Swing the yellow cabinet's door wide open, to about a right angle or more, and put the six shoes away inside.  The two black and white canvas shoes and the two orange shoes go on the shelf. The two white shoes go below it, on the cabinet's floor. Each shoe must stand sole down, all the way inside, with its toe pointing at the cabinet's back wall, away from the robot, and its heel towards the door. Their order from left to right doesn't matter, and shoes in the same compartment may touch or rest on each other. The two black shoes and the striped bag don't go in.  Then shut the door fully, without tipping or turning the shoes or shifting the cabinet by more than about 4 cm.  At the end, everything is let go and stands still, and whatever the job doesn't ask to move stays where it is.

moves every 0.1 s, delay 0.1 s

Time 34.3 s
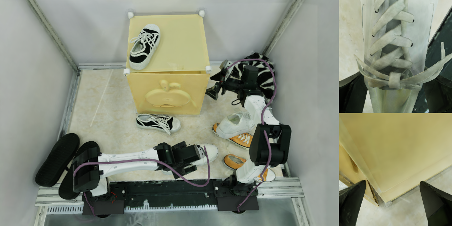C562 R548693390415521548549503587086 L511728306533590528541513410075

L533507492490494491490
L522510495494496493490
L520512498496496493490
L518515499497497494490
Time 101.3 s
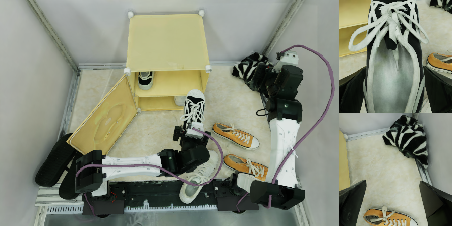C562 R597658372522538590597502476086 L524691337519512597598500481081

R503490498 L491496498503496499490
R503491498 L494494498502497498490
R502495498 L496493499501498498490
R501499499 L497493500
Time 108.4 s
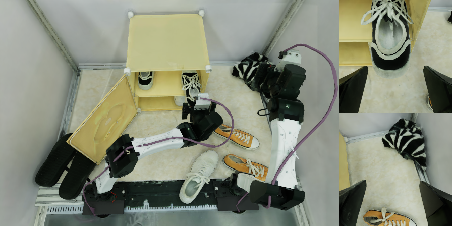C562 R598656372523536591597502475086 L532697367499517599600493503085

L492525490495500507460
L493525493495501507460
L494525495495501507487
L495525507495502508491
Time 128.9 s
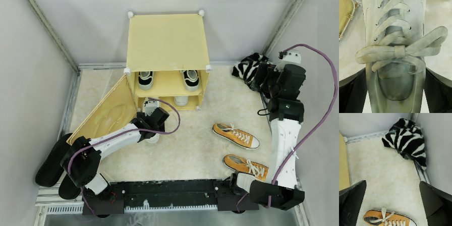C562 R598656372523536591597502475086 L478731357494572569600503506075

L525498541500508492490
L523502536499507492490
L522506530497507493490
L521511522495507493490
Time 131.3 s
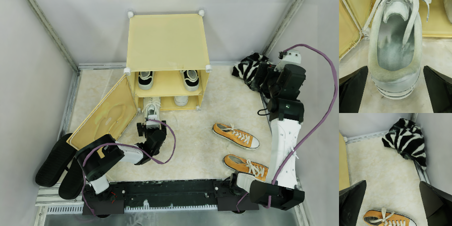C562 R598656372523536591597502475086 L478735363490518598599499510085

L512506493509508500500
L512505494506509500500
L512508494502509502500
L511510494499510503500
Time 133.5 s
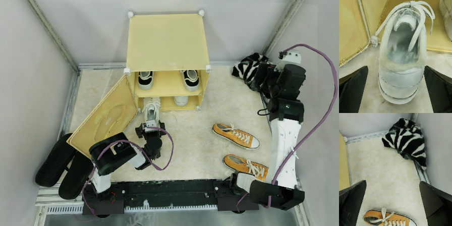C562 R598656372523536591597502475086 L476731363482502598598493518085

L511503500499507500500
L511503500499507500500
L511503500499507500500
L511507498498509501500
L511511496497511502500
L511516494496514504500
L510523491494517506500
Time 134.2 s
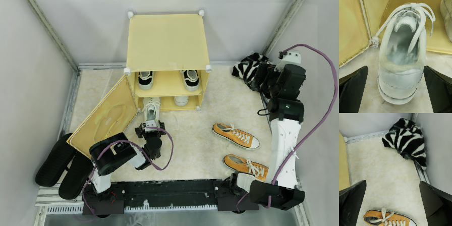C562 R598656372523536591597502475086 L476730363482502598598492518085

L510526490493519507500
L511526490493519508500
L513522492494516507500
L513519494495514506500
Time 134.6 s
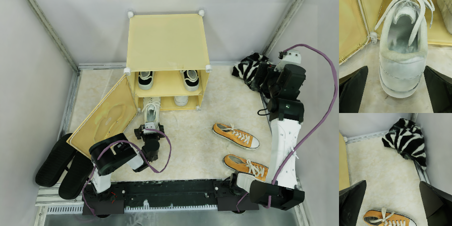C562 R598656372523536591597502475086 L476733361488504599599494512085

L512518495495512505500
L511518495495512506500
L510518495495512506465
L510519495495511506465
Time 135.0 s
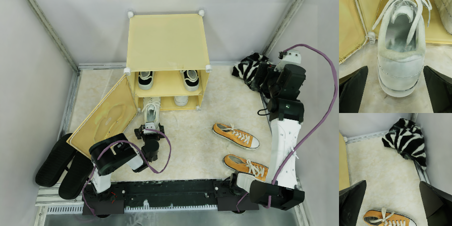C562 R598656372523536591597502475086 L476733361490504599599494510085

L510518495495511506474
L508519495495510506488
L508509500494510506488
L507499504494510506488
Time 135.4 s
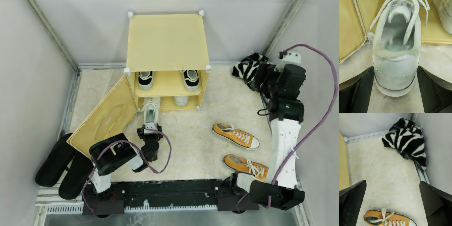C562 R598656372523536591597502475086 L477733361491504600599494509063

L508494518493510506490
L509491531494509505490
L511494530496508503490
L515498535497508503490
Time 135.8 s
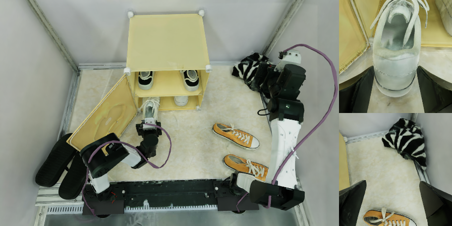C562 R598656372523536591597502475086 L475730366491507599600497509063

L519502536498510502490
L521504535498511502490
L521507540498511502490
L521508542498512502490
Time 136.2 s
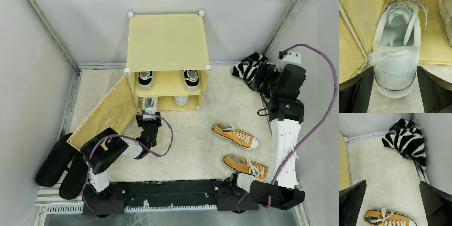C562 R598656372523536591597502475086 L475728376489507599599497511063

L522508538498512502490
L521510541499512502490
L521511542499512502490
L521511534499512502490
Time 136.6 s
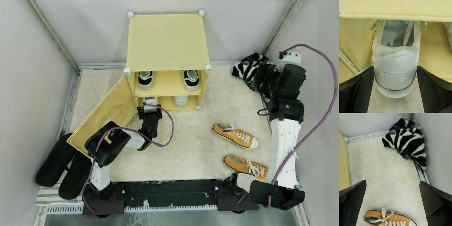C562 R598656372523536591597502475086 L475729387489507599599497512063

L519514534500511502490
L518517532501512502490
L519519534501511502490
L516520534502511502490
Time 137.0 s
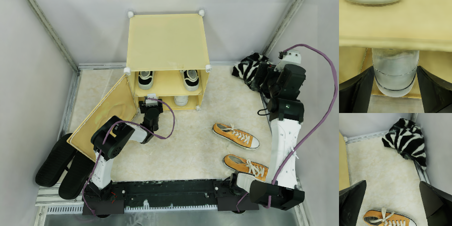C562 R598656372523536591597502475086 L476731397489506599599497511063

L515514523501511502490
L515511513500511502490
L514510504499511502524
L514510500499511501524
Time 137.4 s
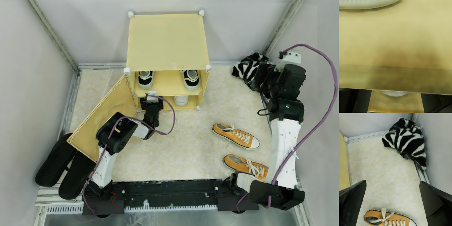C562 R598656372523536591597502475086 L477733402489504599599498511064

L514511489498512501520
L516510477497514501500
L516510462495517501500
L518505453495520501500
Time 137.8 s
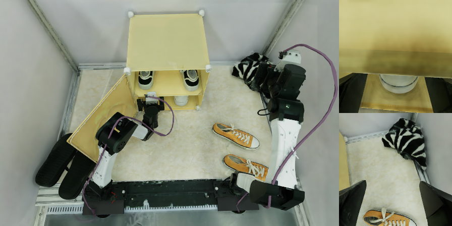C562 R598656372523536591597502475086 L475735400489506599599500511085

L523495454496521499500
L528490455495526498500
L529491454492529498500
L526498462492527499500
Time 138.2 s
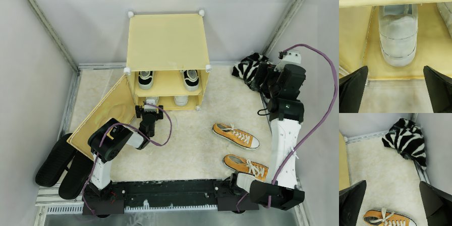C562 R598656372523536591597502475086 L476733387500509600600501500085

L530502462490530500500
L536508461488533501500
L543514461486537503500
L551512465487539503500
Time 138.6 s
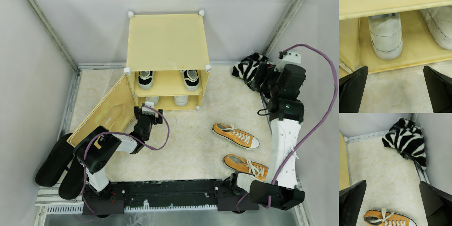C562 R598656372523536591597502475086 L480727380517512598599499483085

L558512469489541503500
L563513470489542504500
L568505472491542503500
L571497473493543502500
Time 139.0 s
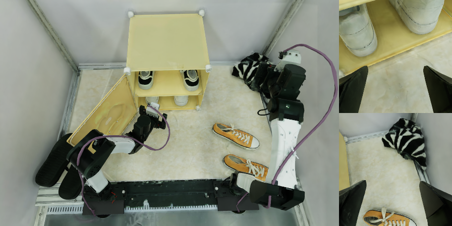C562 R598656372523536591597502475086 L490728375540520589591498459085

L556500475494535502500
L554504473494534503500
L554507471494534504500
L549508474494531504500
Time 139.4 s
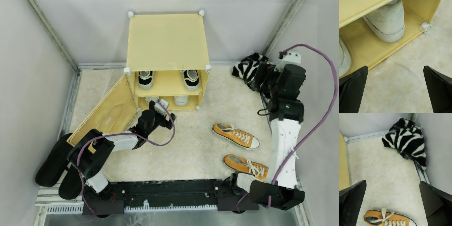C562 R598656372523536591597502475086 L504723373560522577579497439085

L553507472495533504500
L553509470495534504500
L548510472495531504500
L551508469495532504500
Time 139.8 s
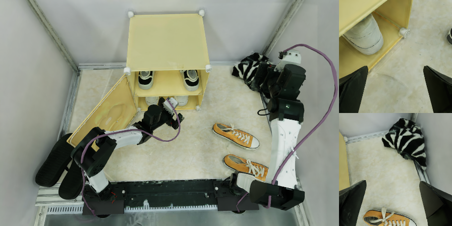C562 R598656372523536591597502475086 L516720371573523564566498425085

L551507467495533504500
L547507469495531503500
L549507467495533503500
L549508465495534503500
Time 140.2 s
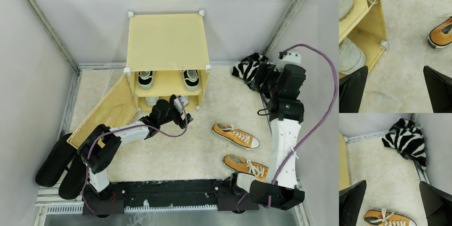C562 R598656372523536591597502475086 L528717368583525550552499414085

L544509467495531503500
L546509463495533503500
L547509461495534503500
L542509464495532502500
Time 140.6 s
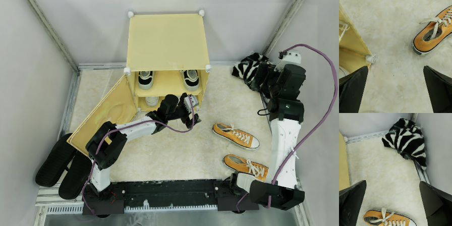C562 R598656372523536591597502475086 L538715366590526536538499407085

L543511462495533502500
L543514459495534502500
L538514462495531502500
L541517461495533501500
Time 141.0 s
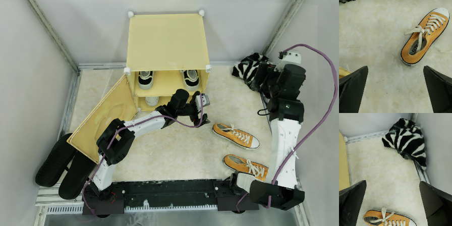C562 R598656372523536591597502475086 L550712363595526519519500402085

L539521460495534501500
L535519465495531501500
L529527466494530501500
L522531467493528502500
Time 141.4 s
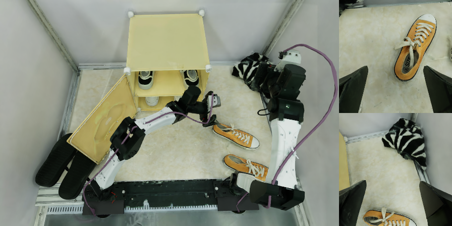C562 R598656372523536591597502475086 L564713360597525499499502400085

L519529471493526500500
L516529472493524501500
L512526471493522501500
L508523471494520500500
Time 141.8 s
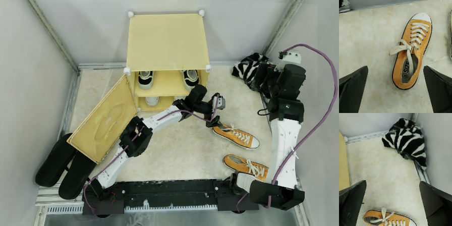C562 R598656372523536591597502475086 L570718359596525488487501401085

L505522471494519500500
L503522471494518500500
L504522473494518500500
L503523473494517500500
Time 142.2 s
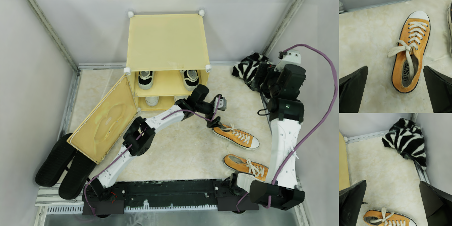C562 R598656372523536591597502475086 L572720358595525483482501402085

L503522473493516500500
L501519473493515500500
L501515473494515500500
L501512474494514500500
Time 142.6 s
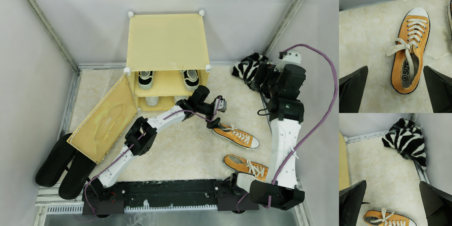C562 R598656372523536591597502475086 L573723358595526481480501402085

L501511474494514500500
L500513474494514500500
L500515474493514500500
L500515474493514500500
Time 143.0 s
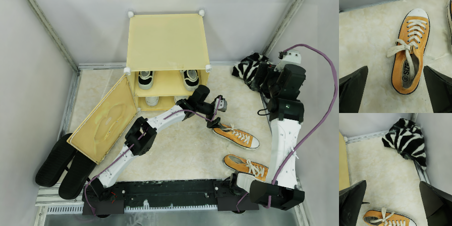C562 R598656372523536591597502475086 L573723358595526480479501402085

L500515474493514500500
L500514474493514500500
L500514474494513500500
L500513475494513500500
L500514475494513500500
L500514475494513500500
L500514475494513500500
L500514475494513500500
L500514475494513500500
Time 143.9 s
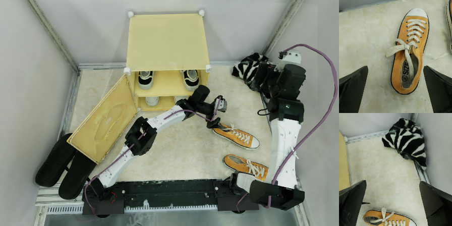C562 R598656372523536591597502475086 L573723358594526479478501402085

L500513476494513500500
L499508479494511500500
L498501485496509499500
L498493489497507498500
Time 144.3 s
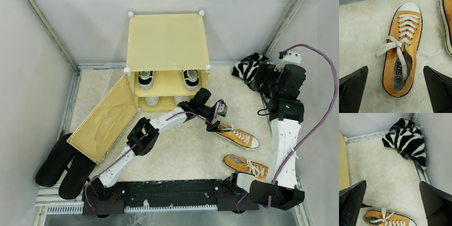C562 R598656372523536591597502475086 L573728354593527473473497404085

L498491491498506497500
L498492491498506497500
L498492492498506497500
L498492492498506497500
L498492492498506497500
L498492492498506497500
L498492492498506497500
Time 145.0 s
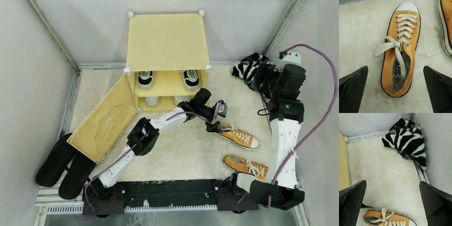C562 R598656372523536591597502475086 L573728353592527473472497404085

L499493493498505498500
L499494495499503498500
L499495498
L499496499
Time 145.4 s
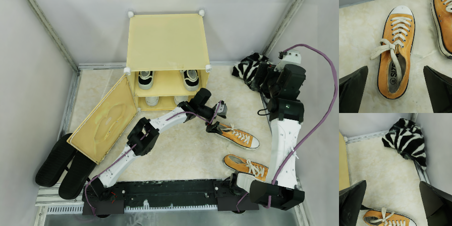C562 R598656372523536591597502475086 L573727351592525468468496405085

L499497500
L499496500
L499497500
L499497500
L499497500
L499497500
L499497500
L499497500
L499497500
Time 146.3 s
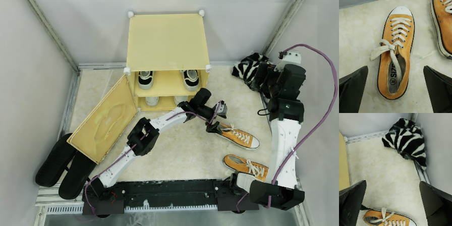C562 R598656372523536591597502475086 L573727351592524468468496405085

L499498500
L499498500
L499498500
L499498500
L499508502500499499500
L499517505501497498500
L501529504500497498500
L503537503499497500500
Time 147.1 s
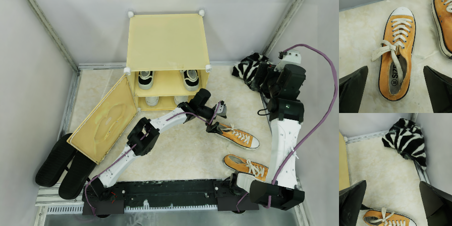C562 R598656372523536591597502475086 L573728351592523468468498405085

L508538502
L510546500498498503500
L510547498497498504500
L512541497497499504500
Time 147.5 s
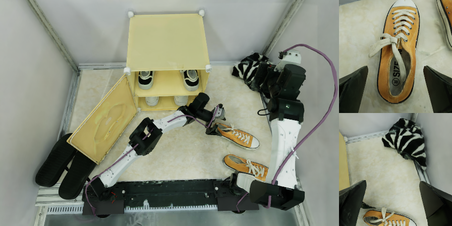C562 R598656372523536591597502475086 L574735352593521469468499405085

L510523499498498502500
L509507501
L506500502
L505499503
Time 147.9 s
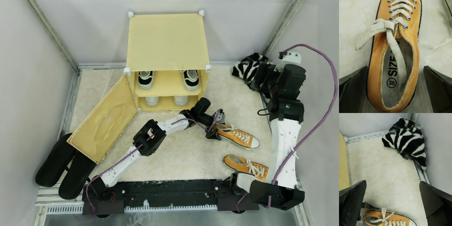C562 R598656372523536591597502475086 L576746350591523467467495406085

L505500503500497501460
L504500503500497501460
L504500503500497501460
L504500502500498501460
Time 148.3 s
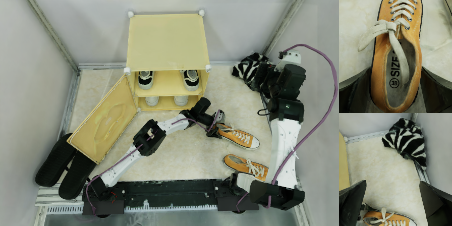C562 R598656372523536591597502475086 L576745350592523467467496406068

L504500503500498501460
L504500502500498501460
L502489499500498499490
L499478495499498498490
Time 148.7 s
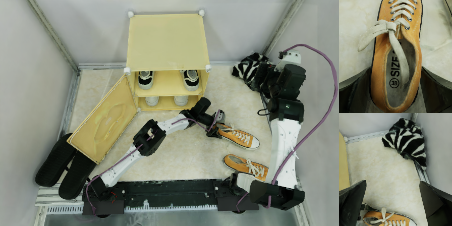C562 R598656372523536591597502475086 L576745350591523467467495406068

L496462489499497496490
L493446483497496495490
L495437482497490497490
L501429484499485496490
